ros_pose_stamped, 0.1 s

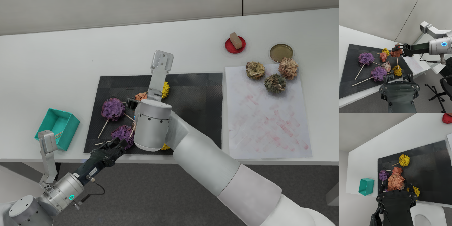R 538 48 124, 57 34 -75, -1 -91 -42, 53. L 428 105 115, 80 -53 -27, -35 -78 52, 27. Camera 155 -205 853, 43 22 -88, 10 -98 -19
right_pose: {position: {x: 0.5379, y: 0.0479, z: 0.1243}, orientation: {x: -0.932, y: 0.070, z: -0.291, w: 0.206}}
right_gripper: {position: 0.0526}
left_pose: {position: {x: 0.4280, y: 0.1048, z: 0.1152}, orientation: {x: 0.795, y: -0.009, z: 0.508, w: 0.330}}
left_gripper: {position: 0.0270}

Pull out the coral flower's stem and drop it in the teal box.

right_pose: {position: {x: 0.5379, y: 0.0480, z: 0.1246}, orientation: {x: -0.932, y: 0.070, z: -0.292, w: 0.205}}
right_gripper: {position: 0.0115}
left_pose: {position: {x: 0.4295, y: 0.1028, z: 0.1146}, orientation: {x: 0.795, y: -0.001, z: 0.510, w: 0.329}}
left_gripper: {position: 0.0279}
